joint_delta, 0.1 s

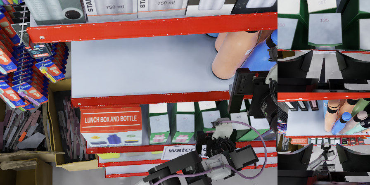R joints 0 48 71 -53 3 2, 240 -238 306, 86 -5 -51, -7 -100 -1, 87. L joints -75 169 116 -16 -51 -62, 244 -258 -196, 81 -2 -59, -5 -100 -3, 86. Camera 18 32 884, 38 -4 -93, -11 -99 0

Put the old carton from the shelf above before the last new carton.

R500500500500500500501 L491423443464529486501
